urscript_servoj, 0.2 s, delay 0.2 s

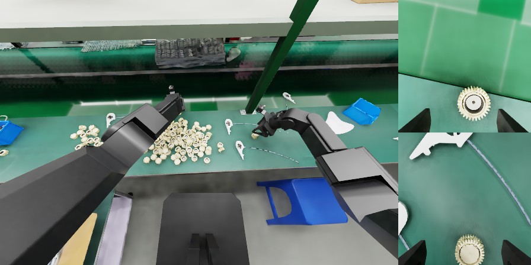R joints -20 32 17 -68 -30 49 52, 562 -276 91, 29 38 -88, 78 -63 -2, 59. L joints 45 -3 -46 33 48 34 -40, 721 162 50, 43 12 -90, 25 -97 0, 51. Torso joints 20. Base. Camera 218 24 644, 50 0 -87, 0 -100 0
servoj([-0.3574, 0.5661, 0.3020, -1.1931, -0.5181, 0.8504, 0.9104]) # right
rq_move(104) # right
servoj([0.7862, -0.0532, -0.7959, 0.5810, 0.8329, 0.5927, -0.6998]) # left
rq_move(125) # left
set_torso([0.020])
set_base([0.000, 0.000, 0.0000])

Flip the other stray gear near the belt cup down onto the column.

rq_move(103) # right
servoj([0.7980, -0.0234, -0.7899, 0.4907, 0.8342, 0.5527, -0.6515]) # left
set_base([0.000, 0.000, -0.0003])
